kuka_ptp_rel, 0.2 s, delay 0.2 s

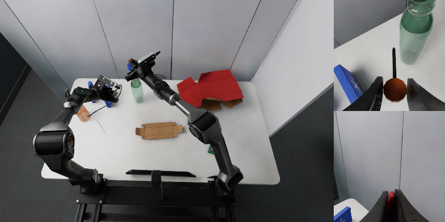R joints 41 128 -109 -6 -15 6, 510 140 326, 74 67 2, 67 -74 0, 5. L joints 5 92 -60 -52 32 73, 421 250 201, 64 -33 -69, -49 -87 -3, 24. Camera -158 -40 978, 51 1 -86, 2 -100 0

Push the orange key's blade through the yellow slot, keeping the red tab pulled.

R: PTP_REL {A1 -0.01, A2 -0.01, A3 -0.03, A4 -0.09, A5 0.04, A6 0.08}
R: GRIP(0.0)
L: PTP_REL {A1 1.37, A2 1.92, A3 -3.25, A4 -1.61, A5 4.56, A6 3.86}
L: GRIP(0.0)
